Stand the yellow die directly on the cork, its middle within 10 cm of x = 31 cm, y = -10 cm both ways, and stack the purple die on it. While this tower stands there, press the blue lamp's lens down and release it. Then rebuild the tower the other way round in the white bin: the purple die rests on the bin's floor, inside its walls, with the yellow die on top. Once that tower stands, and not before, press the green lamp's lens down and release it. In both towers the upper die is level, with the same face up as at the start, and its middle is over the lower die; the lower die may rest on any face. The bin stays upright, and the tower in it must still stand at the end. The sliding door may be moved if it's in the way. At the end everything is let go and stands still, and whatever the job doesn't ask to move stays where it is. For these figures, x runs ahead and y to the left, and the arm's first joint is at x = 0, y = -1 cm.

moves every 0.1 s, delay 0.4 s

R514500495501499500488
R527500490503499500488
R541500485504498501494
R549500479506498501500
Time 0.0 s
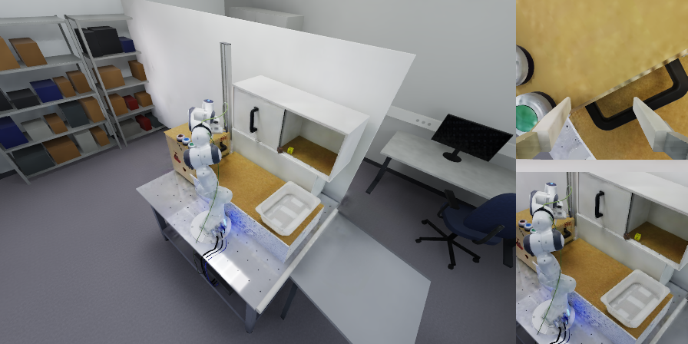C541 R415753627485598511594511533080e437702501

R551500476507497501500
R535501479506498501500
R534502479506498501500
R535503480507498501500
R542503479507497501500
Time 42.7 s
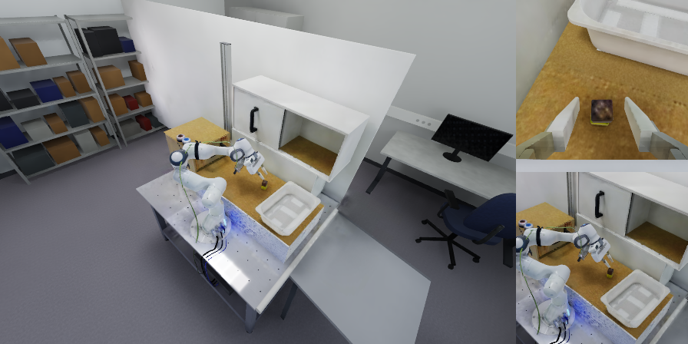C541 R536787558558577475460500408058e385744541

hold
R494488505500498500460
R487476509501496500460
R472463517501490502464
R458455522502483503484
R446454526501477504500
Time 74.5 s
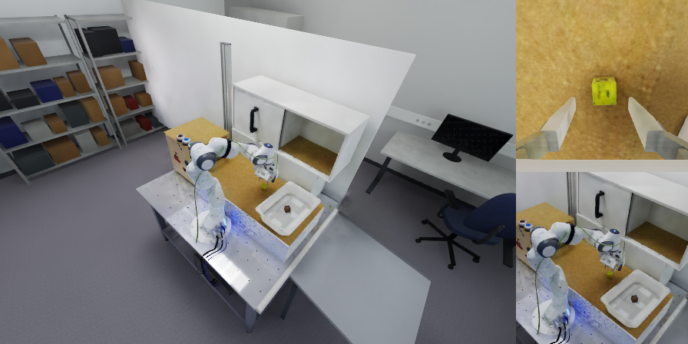C541 R536802558500600500586501448067e435702503

R501498500
hold
hold
hold
hold
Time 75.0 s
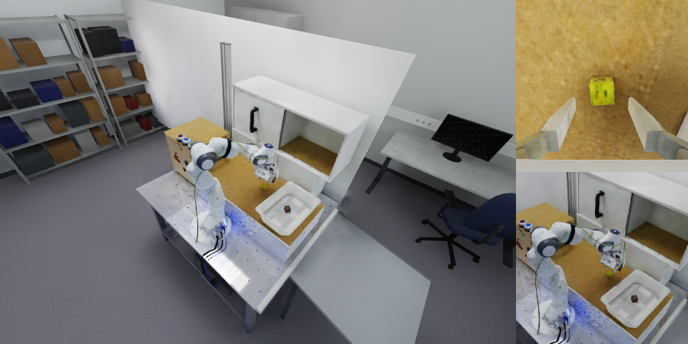C541 R536802558500600500585500448067e436702504

hold
R499510499
R499519499
R500520499
R500523499
R499522498
R499520498
R498518498
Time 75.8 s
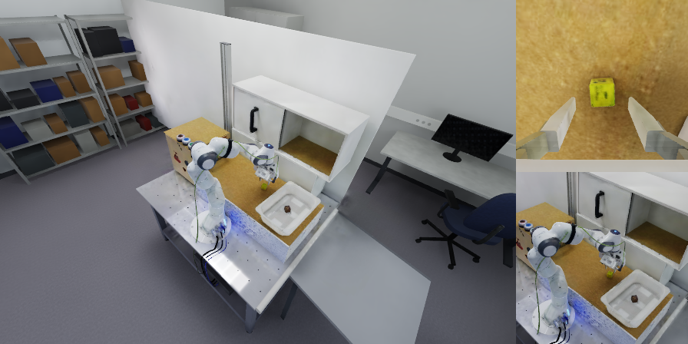C541 R536804558499600500585501448067e437702504

R498515498
R498513498
R499513497
R499513497
R499513497
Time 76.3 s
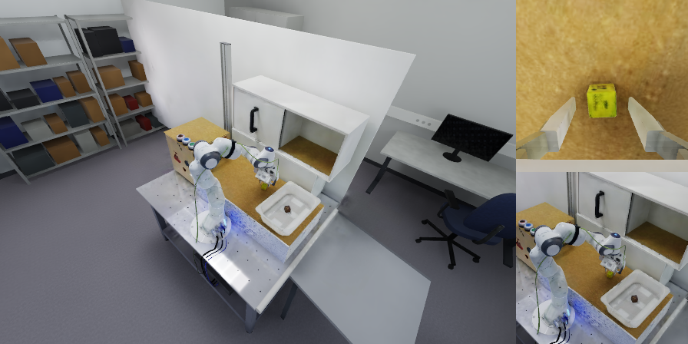C541 R537810559498600500585502448067e440701506

R498510497500500498493
R498507497500500498493
R498505497
R498504497
R498504497
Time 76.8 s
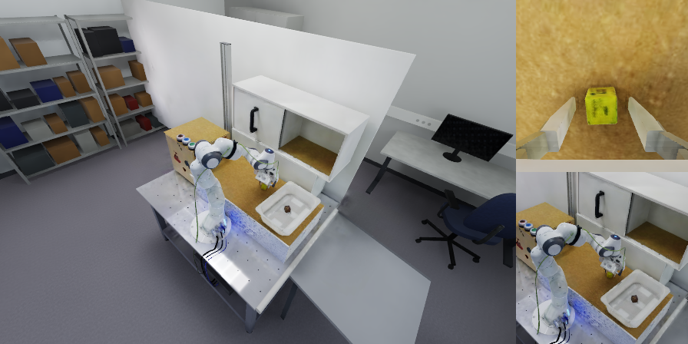C541 R537814559498600500585502448066e442701507

R498503497
R498501497500500499491
R498499498500500499491
R499498498
R499497498
